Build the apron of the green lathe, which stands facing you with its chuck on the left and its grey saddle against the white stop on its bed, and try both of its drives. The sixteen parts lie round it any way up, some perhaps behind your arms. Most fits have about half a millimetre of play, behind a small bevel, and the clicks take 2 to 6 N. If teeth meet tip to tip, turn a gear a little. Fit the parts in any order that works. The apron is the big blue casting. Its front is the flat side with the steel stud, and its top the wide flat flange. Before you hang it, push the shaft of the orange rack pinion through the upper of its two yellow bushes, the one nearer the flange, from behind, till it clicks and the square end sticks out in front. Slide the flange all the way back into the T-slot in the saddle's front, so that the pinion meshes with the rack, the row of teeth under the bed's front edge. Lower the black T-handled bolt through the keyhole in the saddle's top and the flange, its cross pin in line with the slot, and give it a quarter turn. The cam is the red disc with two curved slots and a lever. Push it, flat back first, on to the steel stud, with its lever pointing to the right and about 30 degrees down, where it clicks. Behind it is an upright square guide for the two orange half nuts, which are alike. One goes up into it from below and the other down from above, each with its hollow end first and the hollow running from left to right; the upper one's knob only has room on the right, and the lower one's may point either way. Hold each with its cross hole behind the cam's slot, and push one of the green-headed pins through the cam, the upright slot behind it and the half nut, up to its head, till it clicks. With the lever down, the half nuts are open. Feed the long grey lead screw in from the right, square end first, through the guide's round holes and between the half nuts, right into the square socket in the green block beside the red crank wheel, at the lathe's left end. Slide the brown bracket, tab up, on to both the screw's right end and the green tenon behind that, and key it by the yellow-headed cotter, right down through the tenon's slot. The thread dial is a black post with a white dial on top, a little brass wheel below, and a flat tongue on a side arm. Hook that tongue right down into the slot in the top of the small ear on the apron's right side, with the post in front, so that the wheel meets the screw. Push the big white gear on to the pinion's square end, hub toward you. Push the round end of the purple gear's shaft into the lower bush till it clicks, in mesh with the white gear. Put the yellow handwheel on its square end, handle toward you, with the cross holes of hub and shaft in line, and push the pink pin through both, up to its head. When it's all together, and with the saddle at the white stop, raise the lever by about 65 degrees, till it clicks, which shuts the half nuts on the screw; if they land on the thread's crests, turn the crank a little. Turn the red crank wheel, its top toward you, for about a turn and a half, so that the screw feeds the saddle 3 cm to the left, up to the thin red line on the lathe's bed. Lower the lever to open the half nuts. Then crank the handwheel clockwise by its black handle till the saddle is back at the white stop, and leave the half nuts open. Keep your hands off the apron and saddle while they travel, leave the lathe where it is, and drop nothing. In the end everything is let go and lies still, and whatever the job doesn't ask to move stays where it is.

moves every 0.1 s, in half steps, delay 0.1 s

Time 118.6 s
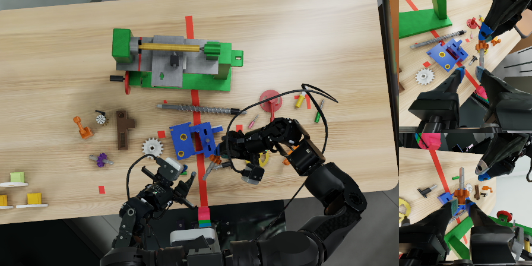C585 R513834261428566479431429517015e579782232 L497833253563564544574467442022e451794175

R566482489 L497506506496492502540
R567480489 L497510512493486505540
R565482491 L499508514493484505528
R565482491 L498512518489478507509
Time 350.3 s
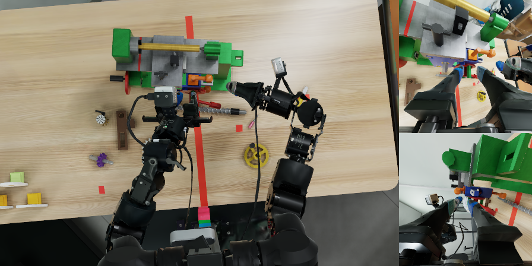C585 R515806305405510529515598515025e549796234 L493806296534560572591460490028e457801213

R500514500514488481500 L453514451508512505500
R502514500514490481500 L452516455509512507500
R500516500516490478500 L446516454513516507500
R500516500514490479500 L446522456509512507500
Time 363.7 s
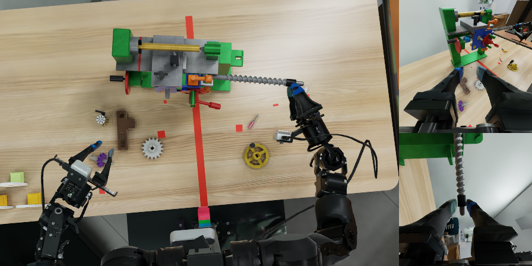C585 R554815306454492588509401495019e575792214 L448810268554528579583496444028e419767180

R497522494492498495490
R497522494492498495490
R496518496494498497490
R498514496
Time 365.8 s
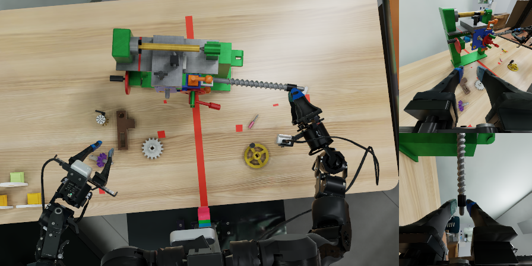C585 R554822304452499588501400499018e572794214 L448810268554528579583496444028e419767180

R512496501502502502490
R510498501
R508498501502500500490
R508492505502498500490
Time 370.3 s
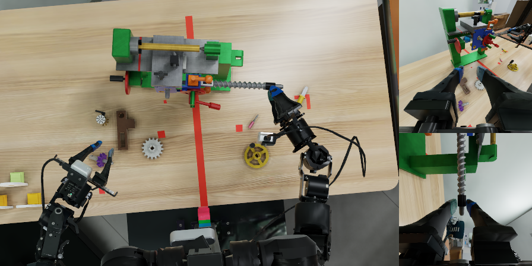C585 R542821305449510585500401511018e563799210 L448810268554528579583496444028e419767180

R482498498488498501490
R482498498488498501490
R482498498486500501490
R484496498490500501490
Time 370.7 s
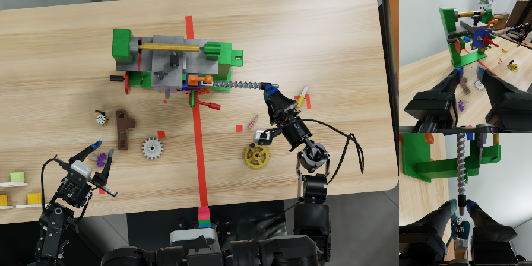C585 R539821305449519584501403523018e563799209 L448810268554528579583496444028e419767180

R482496498490498501490
R480498500486498501490
R482494500490498501490
R482494502490498501490e510496503
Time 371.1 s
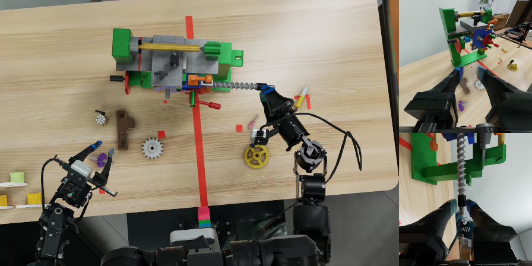C585 R536821304449526582501405531018e564799208 L448810268554528579583496444028e419767180

R482496502488498501490e510496505
R484494502490498499490
R486492503490500501490
R482494500488498501490
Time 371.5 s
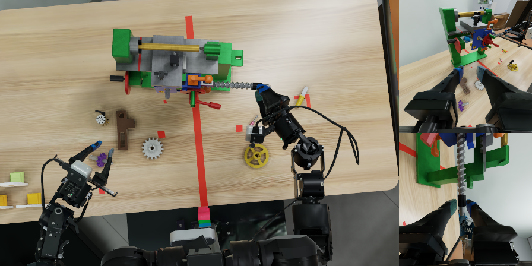C585 R534821305449534579502408540018e564798210 L448810268554528579583496444028e419767180

R480494500490498501490
R480494500490498501490
R482496500486498503490
R482496500488498503490
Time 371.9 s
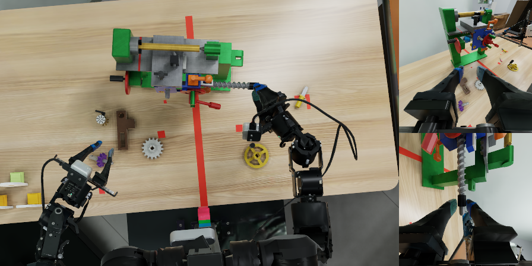C585 R531821305448541575502413549018e564798211 L448810268554528579583496444028e419767180

R480494502490500501490
R478494500488500501490
R480494500490498501490
R480496500488498503490e509496515
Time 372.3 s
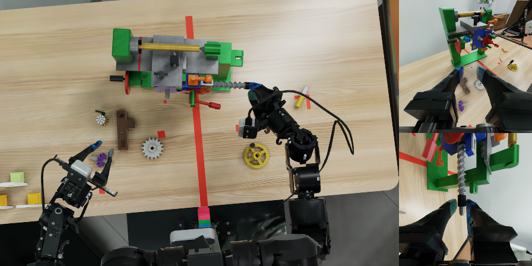C585 R529821305449547572502417555018e563798213 L448810268554528579583496444028e419767180

R478496502486498503490e508494519
R482496500490496499490
R486494501490498499490
R484498500486498501490
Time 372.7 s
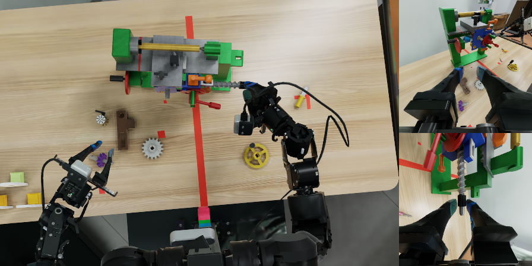C585 R526821305448554567502423564018e564798216 L448810268554528579583496444028e419767180

R484494500490498501490
R480498500488498503490e536478524
R482502498484498500490
R488500501490498497490
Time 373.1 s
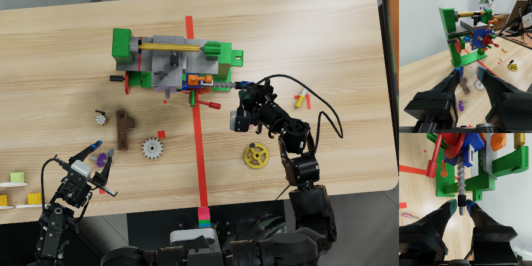C585 R523821305448559561504430571018e567795220 L448810268554528579583496444028e419767180

R486500501490498499490
R486502499486498501490e531470533
R490500501488498497490
R490500503488498497490
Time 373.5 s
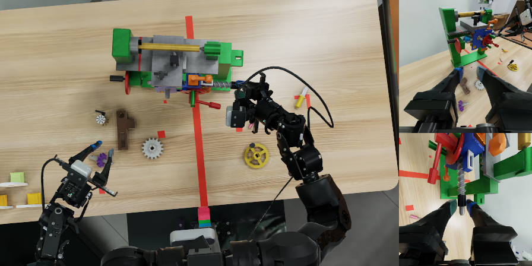C585 R521821305447564556504436576018e572791225 L448810268554528579583496444028e419767180

R484500500484500500490
R490498501490500499490
hold
Re509488507
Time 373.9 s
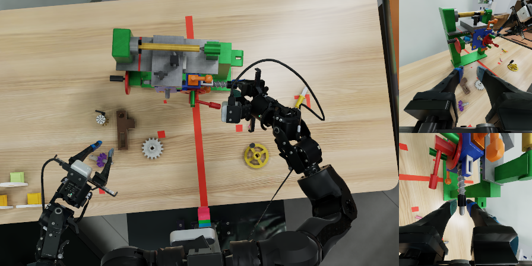C585 R518820305447568551503442581018e574787230 L448810268554528579583496444028e419767180

Re509490507
hold
hold
hold
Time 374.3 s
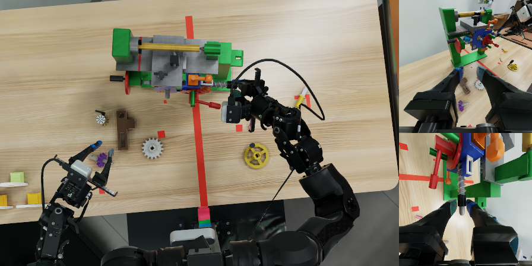C585 R518820305447568551503442581018e575787231 L448810268554528579583496444028e419767180

R498502496500502500490
R499502494500506498490
R497500494
R496498498e508492503
R496498500e507490507
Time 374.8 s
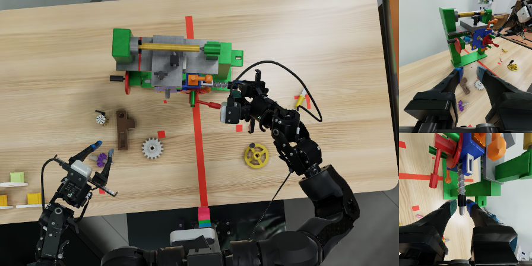C585 R518821305449568553506442581018e575787230 L448810268554528579583496444028e419767180

hold
hold
hold
R496498500
R492496501
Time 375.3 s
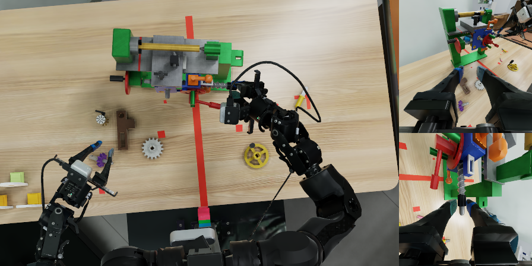C585 R518821305450569552505442581018e576786231 L448810268554528579583496444028e419767180

R488496501
R488498501e508482517
R484498500e510478519
R486498501
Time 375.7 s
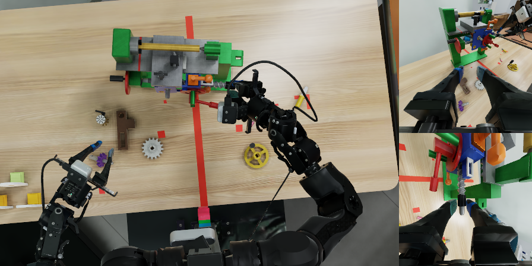C585 R517821305451569553505442581018e577785232 L448810268554528579583496444028e419767180

R484498500
R480498498
R476498500e502486518
R474496497e504482521
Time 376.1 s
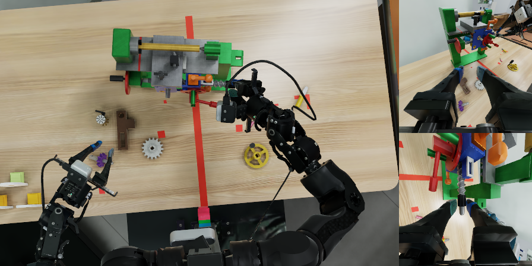C585 R517821306453570554505442581018e577783234 L448810268554528579583496444028e419767180

R500500500500500500490
R500500500
R496498500
R496498500
